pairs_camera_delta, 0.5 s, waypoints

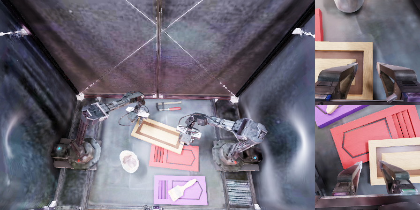R 176 238 1170, -17 80 58, -92 -34 19, 42. L -147 129 1232, -20 85 48, -94 -31 16, 37. Camera 1241, 1 -43 -90

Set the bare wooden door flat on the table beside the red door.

R: position x=-6 y=-9 z=+16 rotation rx=-3.8 ry=-2.6 rz=-0.5 grip=-1 | L: position x=+2 y=+0 z=+14 rotation rx=+0.7 ry=+0.8 rz=+0.0 grip=+1
